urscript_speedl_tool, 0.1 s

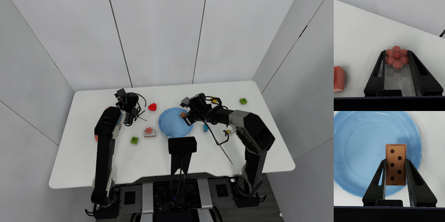R 92 809 514, -44 77 45, 71 -1 70, 31. L -289 855 678, -51 34 79, 84 -1 55, 37. Camera 878, -1 83 56, 100 1 0

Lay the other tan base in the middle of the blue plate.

speedl(in_tool([0.002, -0.028, 0.026, 0.06, 0.03, -0.05]), a=5) # right
rq_move(209) # right
speedl(in_tool([0.000, 0.000, 0.000, 0.00, 0.00, 0.00]), a=5) # left
rq_move(196) # left
